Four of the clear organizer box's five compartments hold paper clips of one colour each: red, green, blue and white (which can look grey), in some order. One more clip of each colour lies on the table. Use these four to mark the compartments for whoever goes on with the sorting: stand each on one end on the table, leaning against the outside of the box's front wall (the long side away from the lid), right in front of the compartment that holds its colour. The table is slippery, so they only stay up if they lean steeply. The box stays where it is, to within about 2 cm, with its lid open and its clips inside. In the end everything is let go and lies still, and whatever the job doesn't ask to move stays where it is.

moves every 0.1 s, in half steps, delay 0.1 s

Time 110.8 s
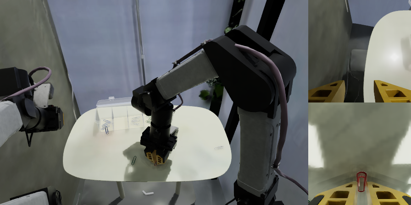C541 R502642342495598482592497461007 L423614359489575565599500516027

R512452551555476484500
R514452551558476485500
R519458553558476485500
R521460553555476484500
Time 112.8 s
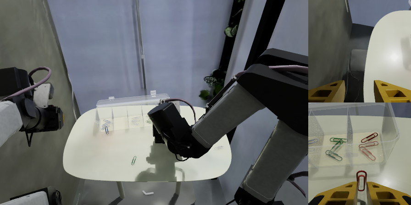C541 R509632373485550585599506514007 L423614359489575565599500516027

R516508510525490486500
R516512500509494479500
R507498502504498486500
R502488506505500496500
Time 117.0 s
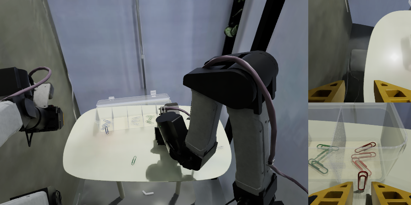C541 R510640379486543589599499516028 L423614359489575565599500516027

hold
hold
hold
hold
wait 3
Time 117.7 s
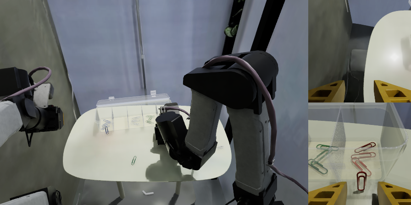C541 R510639379486542590599499516028 L423614359489575565599500516027

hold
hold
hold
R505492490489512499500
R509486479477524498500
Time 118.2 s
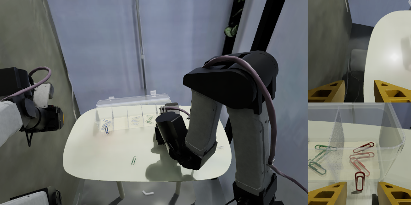C541 R511642379490547588599496514028 L423614359489575565599500516027

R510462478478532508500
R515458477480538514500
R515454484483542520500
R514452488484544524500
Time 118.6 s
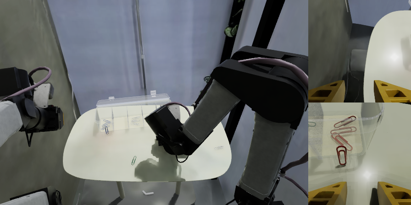C541 R516640372508564576599489498028 L423614359489575565599500516027

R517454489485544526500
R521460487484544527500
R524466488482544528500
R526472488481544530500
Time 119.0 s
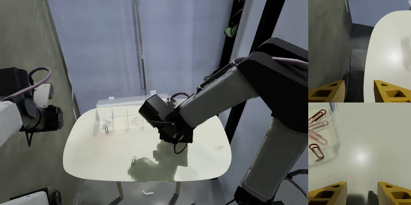C541 R522635368522575563597490478028 L423614359489575565599500516027

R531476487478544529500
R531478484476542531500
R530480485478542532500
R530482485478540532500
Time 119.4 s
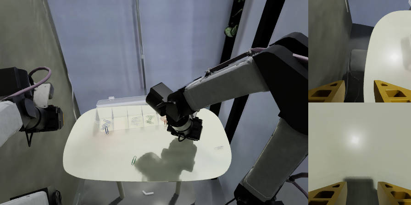C541 R530633365529585544590492457028 L423614359489575565599500516027

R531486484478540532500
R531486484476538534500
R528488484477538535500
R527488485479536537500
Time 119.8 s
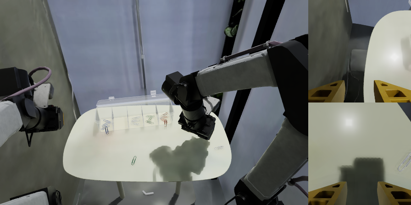C541 R539631361527593525578494438028 L423614359489575565599500516027

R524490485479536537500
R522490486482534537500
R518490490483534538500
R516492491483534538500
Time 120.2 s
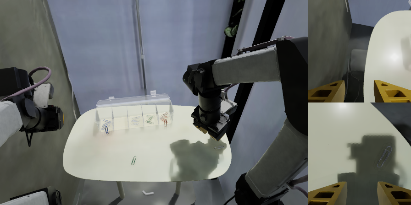C541 R546631359516598508564495423028 L423614359489575565599500516027

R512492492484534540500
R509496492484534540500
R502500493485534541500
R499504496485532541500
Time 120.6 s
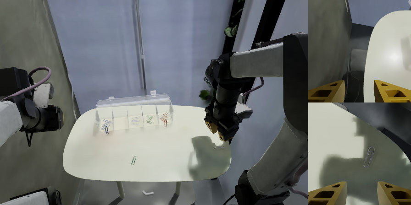C541 R551630357501600497547498412028 L423614359489575565599500516027

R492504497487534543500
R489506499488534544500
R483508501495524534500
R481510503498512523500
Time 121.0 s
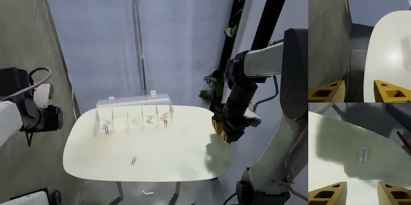C541 R553632357483598492530498405028 L423614359489575565599500516027

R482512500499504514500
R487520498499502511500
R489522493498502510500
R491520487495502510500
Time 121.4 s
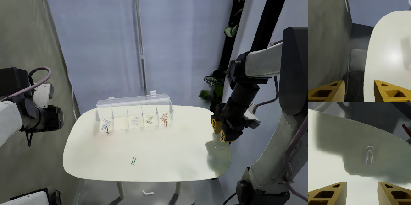C541 R551632359480598495530501404028 L423614359489575565599500516027

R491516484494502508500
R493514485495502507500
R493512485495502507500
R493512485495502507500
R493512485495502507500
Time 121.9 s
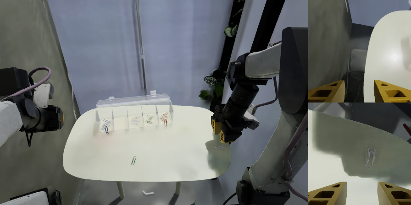C541 R551633358479598494529500404028 L423614359489575565599500516027

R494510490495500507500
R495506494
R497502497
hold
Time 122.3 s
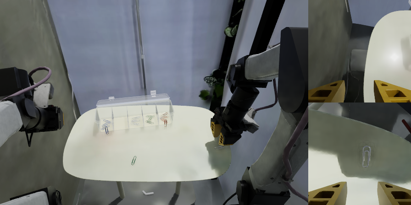C541 R550634357477597492528499404028 L423614359489575565599500516027

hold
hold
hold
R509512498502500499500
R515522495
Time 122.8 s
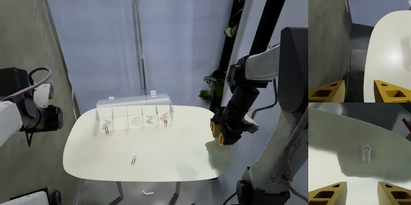C541 R551635357476597492528499404028 L423614359489575565599500516027

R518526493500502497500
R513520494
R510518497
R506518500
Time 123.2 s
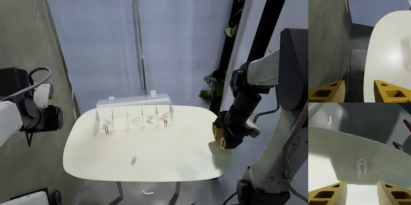C541 R552638356476597493527500404028 L423614359489575565599500516027

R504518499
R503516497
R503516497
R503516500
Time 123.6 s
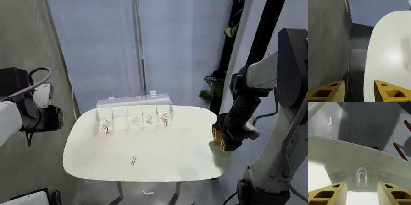C541 R552641356476597493527500404028 L423614359489575565599500516027

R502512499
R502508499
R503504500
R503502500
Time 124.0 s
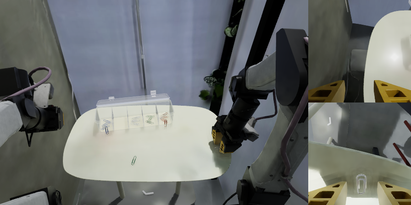C541 R552642356476597493527500404028 L423614359489575565599500516027

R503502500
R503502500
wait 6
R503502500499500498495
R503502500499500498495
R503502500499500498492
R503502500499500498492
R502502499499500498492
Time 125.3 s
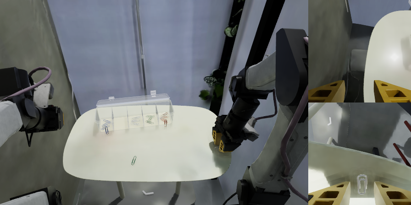C541 R552642356476597493527500404018 L423614359489575565599500516027

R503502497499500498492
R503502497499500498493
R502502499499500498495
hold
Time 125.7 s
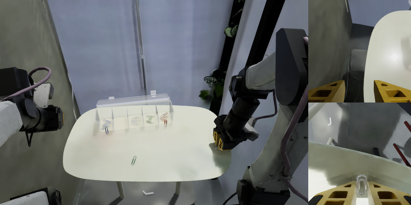C541 R553642356476597493527500404008 L423614359489575565599500516027

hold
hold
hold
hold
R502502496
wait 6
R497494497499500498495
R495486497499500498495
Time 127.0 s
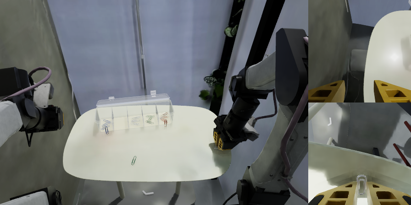C541 R553642356476597493527500404007 L423614359489575565599500516027

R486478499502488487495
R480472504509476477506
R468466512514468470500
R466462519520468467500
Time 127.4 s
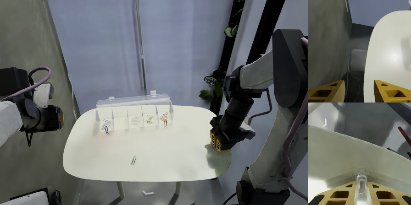C541 R549642355486599491539497408007 L423614359489575565599500516027

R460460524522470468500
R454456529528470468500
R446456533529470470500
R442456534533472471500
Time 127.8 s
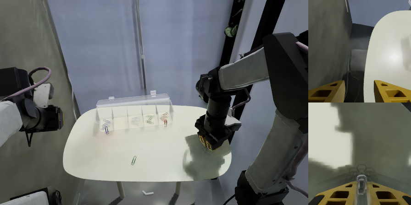C541 R541640355504600497558495419007 L423614359489575565599500516027

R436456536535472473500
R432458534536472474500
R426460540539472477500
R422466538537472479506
